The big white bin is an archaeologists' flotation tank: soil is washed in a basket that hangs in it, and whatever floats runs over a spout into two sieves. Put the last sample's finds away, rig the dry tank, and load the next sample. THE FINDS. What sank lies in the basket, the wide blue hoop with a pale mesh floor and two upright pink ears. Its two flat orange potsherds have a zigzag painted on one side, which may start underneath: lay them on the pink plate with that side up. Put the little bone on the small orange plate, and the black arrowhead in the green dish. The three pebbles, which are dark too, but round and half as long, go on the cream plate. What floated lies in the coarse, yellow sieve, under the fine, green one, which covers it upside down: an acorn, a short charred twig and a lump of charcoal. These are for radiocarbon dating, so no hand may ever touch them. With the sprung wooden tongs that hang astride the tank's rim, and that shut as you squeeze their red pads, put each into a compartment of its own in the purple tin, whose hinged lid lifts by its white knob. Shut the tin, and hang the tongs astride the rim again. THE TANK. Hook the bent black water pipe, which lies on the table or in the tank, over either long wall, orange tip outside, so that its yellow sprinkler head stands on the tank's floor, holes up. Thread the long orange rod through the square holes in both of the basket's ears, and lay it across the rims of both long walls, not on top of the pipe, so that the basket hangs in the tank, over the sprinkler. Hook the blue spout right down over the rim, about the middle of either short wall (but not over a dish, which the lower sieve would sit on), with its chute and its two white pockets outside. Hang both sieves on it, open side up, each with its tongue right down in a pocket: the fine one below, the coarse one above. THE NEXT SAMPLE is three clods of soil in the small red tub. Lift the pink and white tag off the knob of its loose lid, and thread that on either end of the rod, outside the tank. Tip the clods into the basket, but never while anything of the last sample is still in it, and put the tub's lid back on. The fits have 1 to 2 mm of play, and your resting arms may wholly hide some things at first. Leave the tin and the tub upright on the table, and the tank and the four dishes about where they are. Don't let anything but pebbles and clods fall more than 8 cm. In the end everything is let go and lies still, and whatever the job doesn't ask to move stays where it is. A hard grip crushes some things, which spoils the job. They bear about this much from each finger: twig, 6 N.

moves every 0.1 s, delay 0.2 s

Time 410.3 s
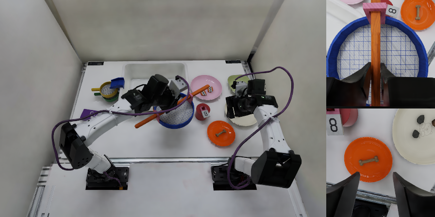C559 R589702366485587547596502527056 L518680365567561543556497417014

L498480550504478498490
L495483552504478498490
L496485547504480498490
R497502502 L494488550504479498490
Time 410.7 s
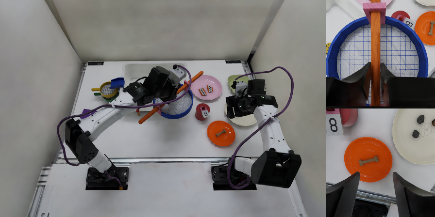C559 R589702366485587547596502527056 L516676376558560555570498429014

R494502504 L492490551504478499490
R493503505 L494490547504481499490
R487504509 L491493551504479499490
R481506512 L488496551503478499490
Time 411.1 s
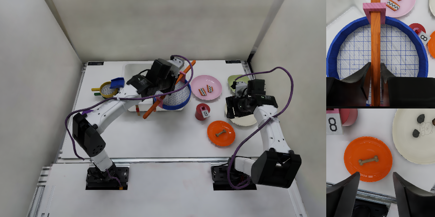C559 R589702366485587547596502527056 L514674388547560565582499442014

R482506513 L490496547503481499490
R481506515 L488500549503480500490
R480506517502502501500 L487505548503479500490
R478506517 L487505546503479500490
